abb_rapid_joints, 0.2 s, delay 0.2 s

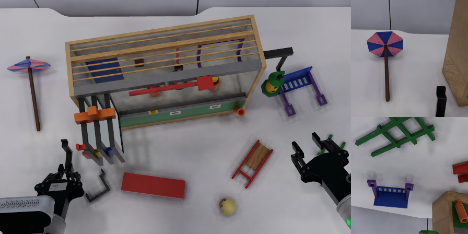R joints 43 76 -39 106 -56 -87 -215, 321 -242 142, 82 28 -50, -38 92 -11, 34. L joints -17 -93 5 -101 42 79 57, 293 229 67, 79 1 -62, 3 -100 2, 11. Camera 156 4 868, 30 0 -96, -1 -100 0
T_ROB_R: MoveAbsJ [42.8,76.3,-39.4,106.1,-56.2,-87.5,-215.2], vmax, fine, tool0;
T_ROB_R: g_MoveTo 33.9;
T_ROB_L: MoveAbsJ [-17.3,-93.2,5.1,-100.5,42.5,78.8,56.7], vmax, fine, tool0;
T_ROB_L: g_MoveTo 11.4;

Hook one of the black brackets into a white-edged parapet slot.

T_ROB_R: g_MoveTo 34.6;
T_ROB_L: MoveAbsJ [-28.2,-93.8,-6.7,-115.7,12.3,80.2,71.0], vmax, fine, tool0;
T_ROB_L: g_MoveTo 0.0;
